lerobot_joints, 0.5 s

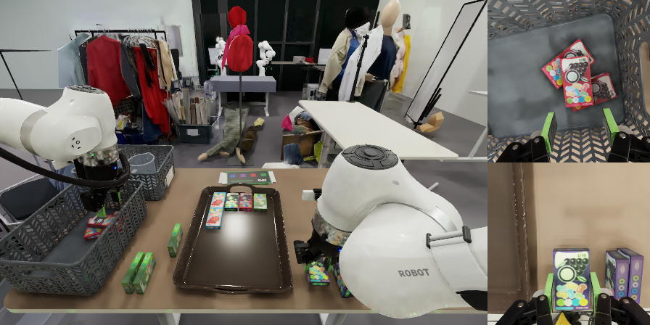R joints 23 -23 18 -163 0 150 43, 313 -177 48, 18 1 -98, -1 -100 -1, 45. L joints 2 -10 -6 -139 13 130 -95, 467 401 92, 2 17 -98, 99 -13 -1, 58. Camera -17 0 532, 86 0 -51, 1 -100 0
{"right_j1.pos": 23.3, "right_j2.pos": -22.8, "right_j3.pos": 17.5, "right_j4.pos": -163.0, "right_j5.pos": -0.5, "right_j6.pos": 150.5, "right_j7.pos": 42.5, "right_grip.pos": 53, "left_j1.pos": 1.8, "left_j2.pos": -9.5, "left_j3.pos": -6.3, "left_j4.pos": -139.3, "left_j5.pos": 12.8, "left_j6.pos": 130.4, "left_j7.pos": -94.6, "left_grip.pos": 68}

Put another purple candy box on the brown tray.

{"right_j1.pos": 23.2, "right_j2.pos": -15.4, "right_j3.pos": 17.1, "right_j4.pos": -151.5, "right_j5.pos": 0.5, "right_j6.pos": 148.1, "right_j7.pos": 42.5, "right_grip.pos": 52, "left_j1.pos": 1.8, "left_j2.pos": -9.5, "left_j3.pos": -6.3, "left_j4.pos": -139.3, "left_j5.pos": 12.8, "left_j6.pos": 130.4, "left_j7.pos": -94.6, "left_grip.pos": 68}
